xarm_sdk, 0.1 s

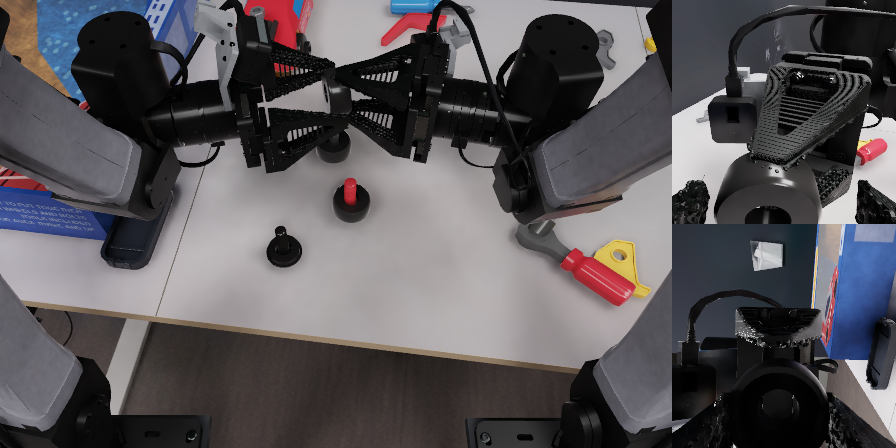R 307 -7 175, 21 98 0, 1 0 -100, 44. L 302 10 177, 19 -98 0, -98 -19 -1, 71. Camera -84 -3 555, 53 1 -85, 1 -100 -1
right.set_servo_cartesian([306.8, -7.5, 174.5, -90.0, -0.6, -12.4])
right.set_gripper_position(399)
left.set_servo_cartesian([301.5, 9.6, 176.9, -59.2, -89.6, 160.4])
left.set_gripper_position(645)

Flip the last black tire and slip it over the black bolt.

right.set_gripper_position(0)
left.set_servo_cartesian([305.4, 10.6, 176.2, -58.0, -89.6, 160.5])
left.set_gripper_position(648)
